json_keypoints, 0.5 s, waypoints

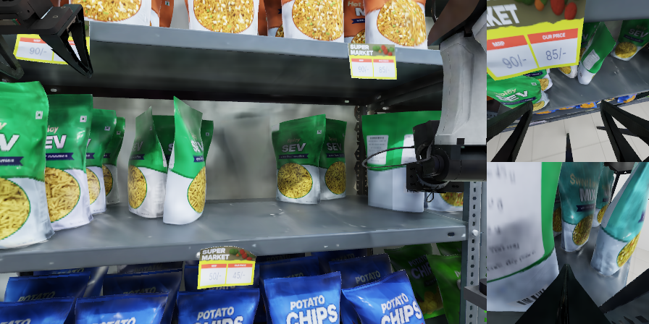R 355 -516 86, 66 -73 -21, -74 -67 2, 0. L 199 278 277, 83 -15 -54, -18 -98 0, 97. Camera -150 64 156, 99 -16 -3, -16 -99 0
{"right": {"points": [275.9, -428.5, 110.7, 361.9, -508.9, 85.5, 347.1, -522.4, 85.9]}, "left": {"points": [100.1, 295.6, 342.3, 188.7, 220.1, 276.8, 209.5, 335.4, 276.9]}}

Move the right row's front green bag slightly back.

{"right": {"points": [277.1, -428.4, 112.4, 377.6, -491.1, 91.0, 365.7, -507.1, 91.2]}, "left": {"points": [100.0, 295.6, 342.1, 188.5, 219.6, 276.6, 209.4, 335.9, 276.7]}}
